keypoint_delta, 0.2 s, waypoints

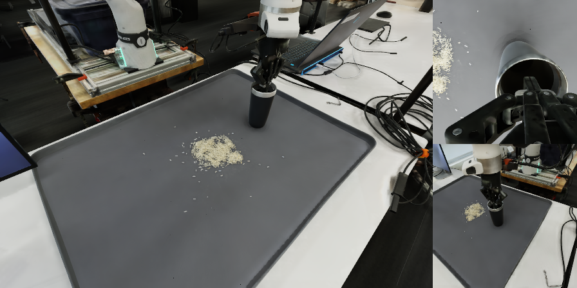R 147 331 544, 1 100 0, 73 0 68, 1. Camera 463, 1 72 69, 100 -2 0

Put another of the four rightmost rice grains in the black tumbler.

R498501502501500505494500499
